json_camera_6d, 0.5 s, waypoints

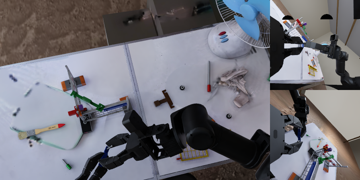R -100 214 949, -78 32 54, 26 -61 75, 71. L -110 229 965, 53 -78 35, 74 62 27, 14. Camera 1112, 0 -34 -94
{"right": {"position": [-0.100, 0.214, 0.949], "rotation": [-0.564, -0.724, -0.396, 0.262, -0.612, 0.746], "gripper": 0.071}, "left": {"position": [-0.110, 0.229, 0.965], "rotation": [0.422, -0.116, -0.899, 0.738, 0.620, 0.266], "gripper": 0.014}}

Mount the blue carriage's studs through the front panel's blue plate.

{"right": {"position": [-0.099, 0.213, 0.949], "rotation": [-0.565, -0.727, -0.391, 0.263, -0.608, 0.749], "gripper": 0.082}, "left": {"position": [-0.109, 0.229, 0.964], "rotation": [0.422, -0.116, -0.899, 0.738, 0.620, 0.266], "gripper": 0.000}}
